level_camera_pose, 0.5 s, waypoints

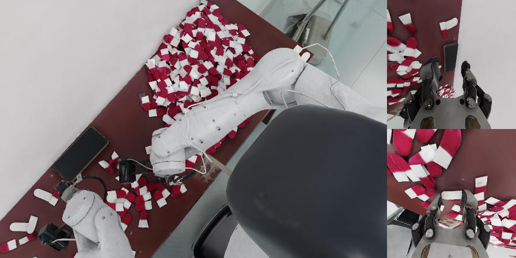R -93 1178 221, -15 99 1, -9 -2 100, 46. L -323 1061 142, -47 82 33, -67 -58 47, 48. Camera 1192, 0 96 28, 100 0 0
R477795305485599501491498600046 L419765285453582533433442547048

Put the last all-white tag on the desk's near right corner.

R479785308485599501491498600030
